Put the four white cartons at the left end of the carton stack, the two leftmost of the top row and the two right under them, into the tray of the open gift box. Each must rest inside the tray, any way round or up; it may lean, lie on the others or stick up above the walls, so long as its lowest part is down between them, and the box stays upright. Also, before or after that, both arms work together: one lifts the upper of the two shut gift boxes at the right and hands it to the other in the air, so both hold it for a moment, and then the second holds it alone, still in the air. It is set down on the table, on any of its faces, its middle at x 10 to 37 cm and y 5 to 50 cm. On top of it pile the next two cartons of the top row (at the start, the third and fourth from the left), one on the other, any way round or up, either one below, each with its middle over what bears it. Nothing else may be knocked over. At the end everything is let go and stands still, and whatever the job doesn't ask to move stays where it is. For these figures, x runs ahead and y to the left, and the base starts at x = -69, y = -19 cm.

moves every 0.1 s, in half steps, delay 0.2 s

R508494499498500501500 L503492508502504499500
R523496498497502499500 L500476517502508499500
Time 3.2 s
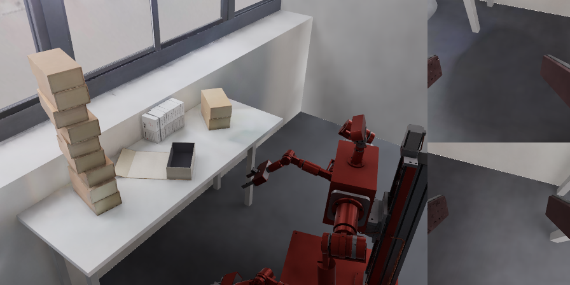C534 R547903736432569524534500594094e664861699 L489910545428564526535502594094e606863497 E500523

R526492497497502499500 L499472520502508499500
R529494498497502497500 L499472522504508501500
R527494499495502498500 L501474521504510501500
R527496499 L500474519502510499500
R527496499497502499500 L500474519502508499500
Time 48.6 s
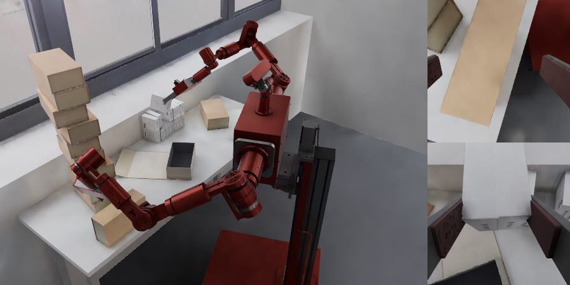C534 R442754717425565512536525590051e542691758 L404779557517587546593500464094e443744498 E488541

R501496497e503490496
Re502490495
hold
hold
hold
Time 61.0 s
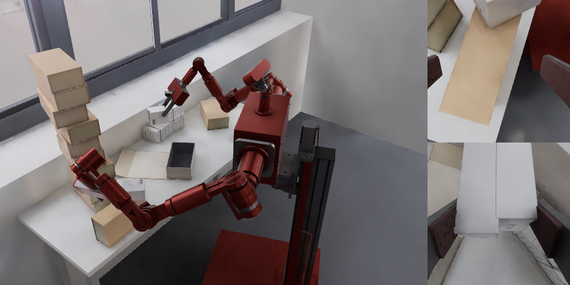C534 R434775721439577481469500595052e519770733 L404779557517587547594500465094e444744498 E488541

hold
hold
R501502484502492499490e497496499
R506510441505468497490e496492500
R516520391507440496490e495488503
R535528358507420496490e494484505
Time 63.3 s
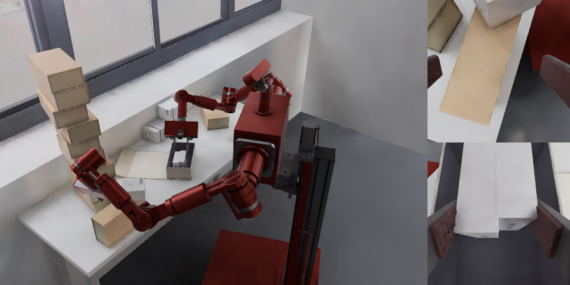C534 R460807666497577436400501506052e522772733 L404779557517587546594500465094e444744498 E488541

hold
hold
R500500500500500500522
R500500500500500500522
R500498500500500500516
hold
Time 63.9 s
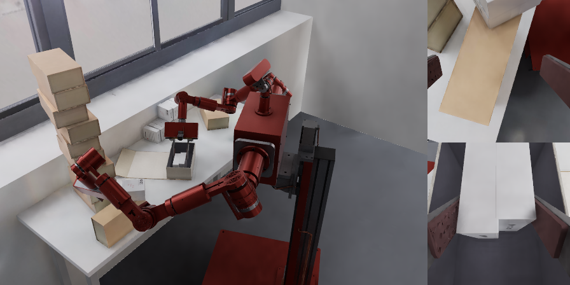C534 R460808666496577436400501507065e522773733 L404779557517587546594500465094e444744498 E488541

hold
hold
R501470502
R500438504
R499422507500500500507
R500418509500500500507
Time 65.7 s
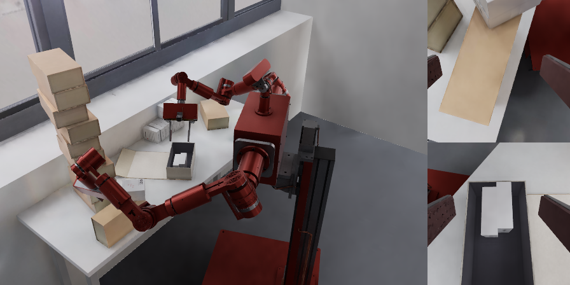C534 R459783668495577436400501508080e515761734 L404779557517587546594500465094e444744498 E488541

R465528511512528496500e498516483
R457530518513534495500e496516479
R450530521512542496500e499520476
R447530527512548498500e500524473
R444530536512552498500e501526470
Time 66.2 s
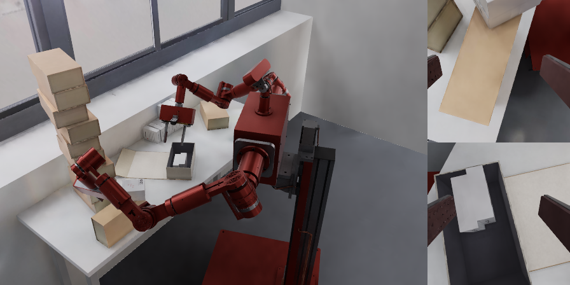C534 R450789672483583447406502533080e514765730 L404779557517587546594500465094e444744498 E488541

R441526542509558500500e501526468
R441522551508562503500e503528467
R444518558506564504500e502526465
R450514564505566504500e504526464
R457508569503568505500e503524462
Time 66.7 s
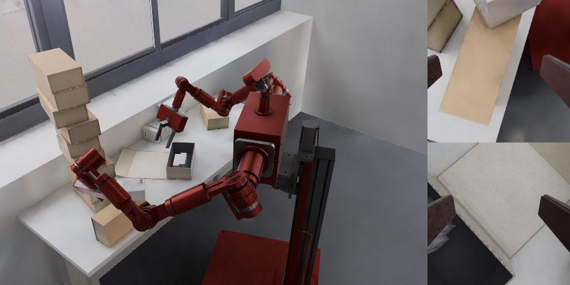C534 R435796683461587470436497577080e514771722 L404779557517587546594500465094e444744498 E488541

R465504576502568508500e506524463
R473500579501566511500e507524465
R481500582498566510500e507522465
R491498579497562511500e507520465
R501496576497558513500e509518469
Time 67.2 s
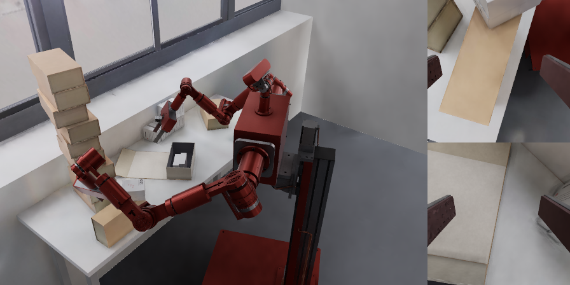C534 R425798703446584502494493600080e515778713 L404779557517587546594500465094e444744498 E488541

R508494572499554512500e509516473
R511494564498546510500e505512475
R512496554498540510500e506510477
R514496545497532508500e506510481
R512496532498522505500e505506488
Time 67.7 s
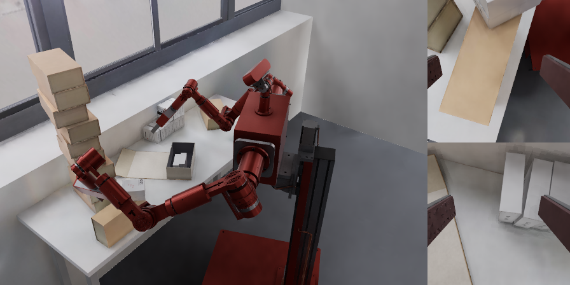C534 R426797722445578528543498590080e517782706 L404779557517587546594500465094e444744498 E488541

R507498519500514504500e503504494
R503500505e501502497
hold
hold
hold
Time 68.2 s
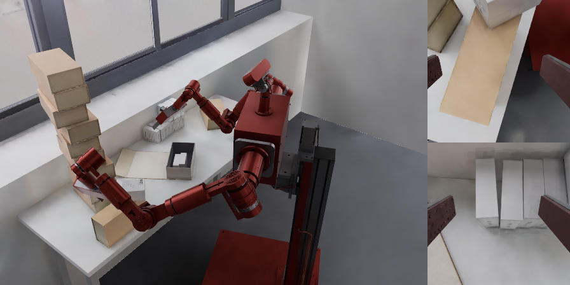C534 R428796728446576536555500583080e518784703 L404779557517587546594500465094e444744498 E488541

hold
R515518494500500500492
R529538487499498498492
R525546487
R514540493
R505536497
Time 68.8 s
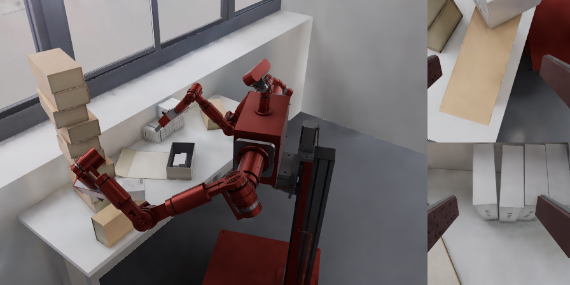C534 R431801726446577535555500583074e522787703 L404779557517587546594500465094e444744498 E488541

R499536503
R490524507
R483512511
R487502509e495492516
R494498505e497494515
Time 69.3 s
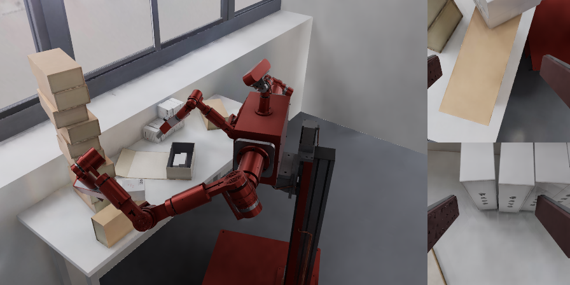C534 R431810726447577535555500584073e526791702 L404779557517587546594500465094e444744498 E488541

R497498504502500499469
R498500501502500499469
R500500500500500500484
R500500500500500500491
R500500500500500500491
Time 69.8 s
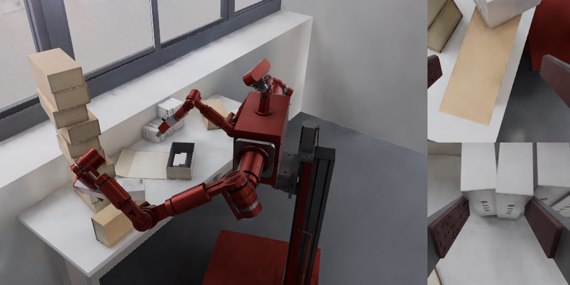C534 R430810727447577535555500584052e526790704 L404779557517587546594500465094e444744498 E488541

R500498500500500500491
R502500499
R504500498
R520498487
R535494475
R523498484500500500514
R504498495500500500512
R500498500500500500505
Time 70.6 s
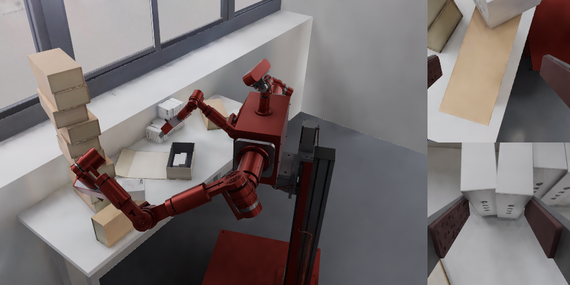C534 R434810725447577535555500584055e528791703 L404779557517587546594500465094e444744498 E488541

hold
hold
hold
R485502510
R468504521
R477500516501500502460
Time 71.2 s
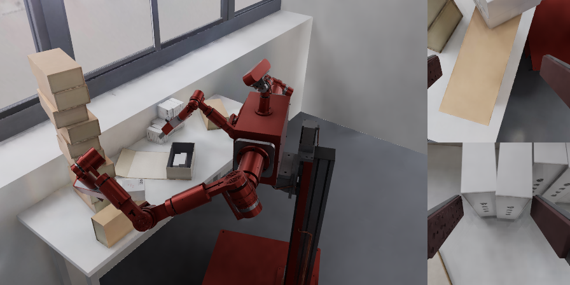C534 R434810725447577535555500584064e528791703 L404779557517587546594500465094e444744498 E488541

R494498505500500500460
R500500500500500500460
R500498500500500500460
R500498500500500500460
R502498499
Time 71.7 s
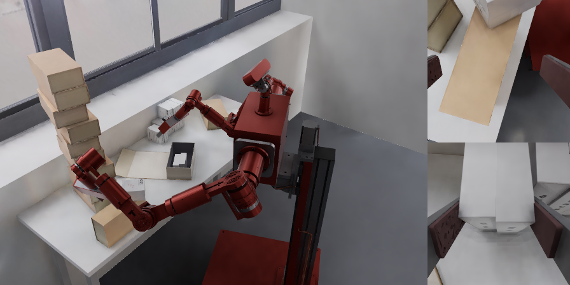C534 R430810727447577535555500583052e526790704 L404779557517587546594500465094e444744498 E488541

R502498499
R503484496
R505472497
R504446498e475478517
R502424499e464466521
R502432499501484502490
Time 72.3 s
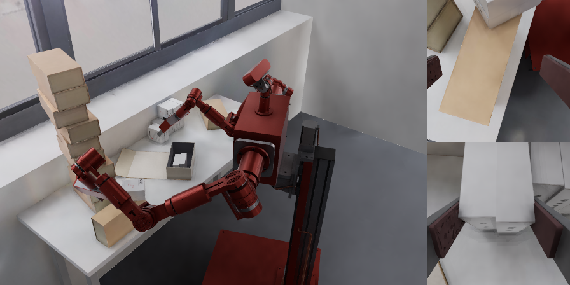C534 R432806727447577535555500583052e525789705 L404779557517587546594500465094e444744498 E488541

R504452498499470503490
R508462498499466503490
R509462500501466502490
R509462500501466502490
R506460499501466502490
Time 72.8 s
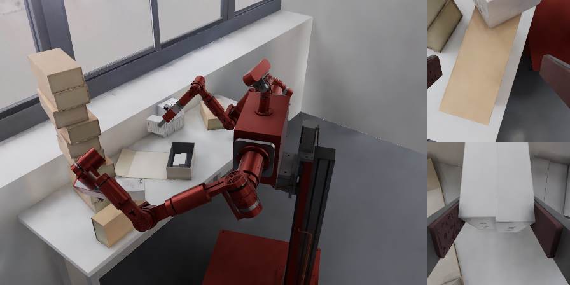C534 R433792725440577523536500593052e522784714 L404779557517587547594500465094e444744498 E488541

R508460498501464502490e508476559
R508460498499464503490e508472559
R510460502501466502490
R509460500501466502490
R508460498499466503490
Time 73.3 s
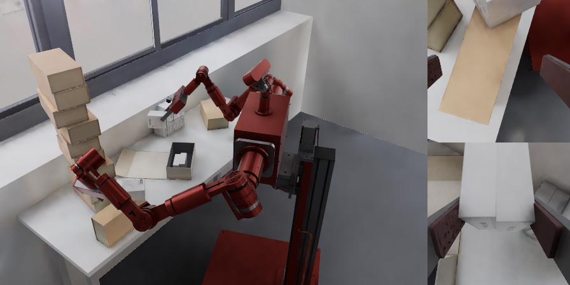C534 R435782725434575502503500600052e523779727 L404779557517587547594500465094e444744498 E488541

R509460500499466503490
R504476500500480500490
R501490502
hold
hold
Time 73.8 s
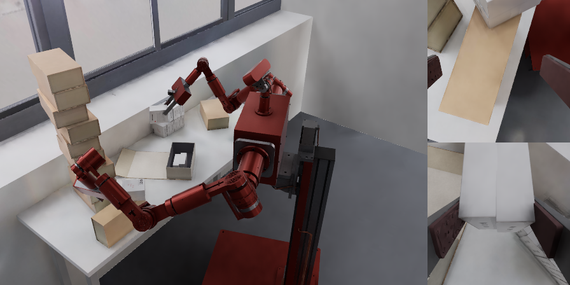C534 R436774725435575486478500598052e523772735 L404779557517587547594500465094e444744498 E488541

hold
R501500497e502502499
R500500491497500499490e501500502
R501502484492502497490e502496504
R500502478488502495490e501494506
R501502472485504492490e499492507
R503502467480506492490e500490509
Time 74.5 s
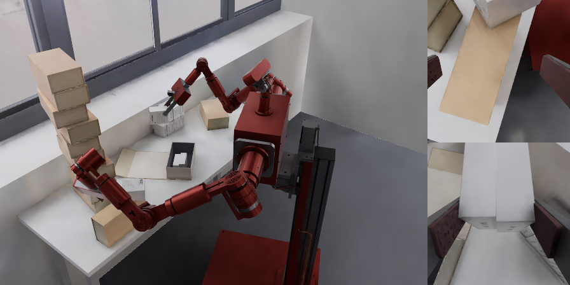C534 R436775722436575483479505598052e523772735 L404779557517587547594500465094e444744498 E488541

R503504462478506489490e501490511
R506506459477506485490e499486512
R508506455474508484490e500484513
R512508453472512481490e503484514
R516508453470512477490e501482515
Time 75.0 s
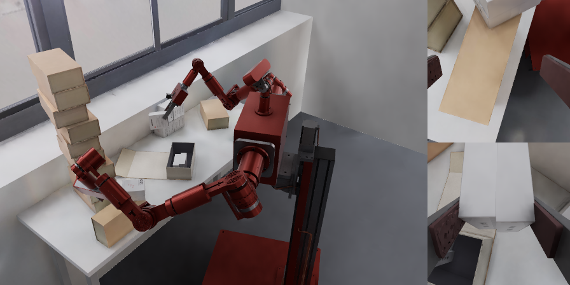C534 R438776712443577471487526596052e522769738 L404779557517587547594500465094e444744498 E488541

R520506456469514475490e502480517
R523508457469518471490e502480517
R526508459470518468490e502478517
R527508461470520464490e502476517
R529508465471524461490e503476519
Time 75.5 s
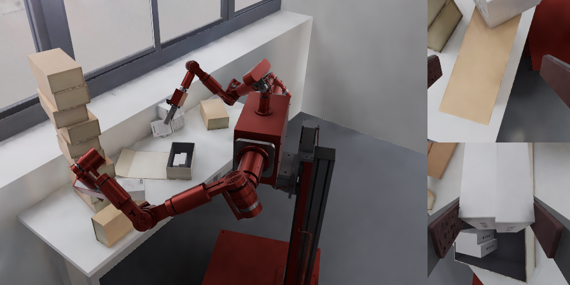C534 R443779700457579456510553584052e523764742 L404779557517587547594500465094e444744498 E488541

R531504468471524461490e505478518
R531504473473526460490e506478517
R531502477475528456490e506476517
R531500482475528456490e506476517
R528498485477530456490e506478517
